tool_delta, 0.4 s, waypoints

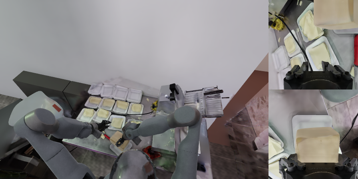R -84 1105 435, -33 93 14, -61 -9 -79, 94. L -179 1086 566, 43 73 53, -46 68 -56, 33. Camera 1248, 2 75 66, 100 -2 0

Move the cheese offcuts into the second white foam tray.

R519496553500499501460 L500500500500500500502
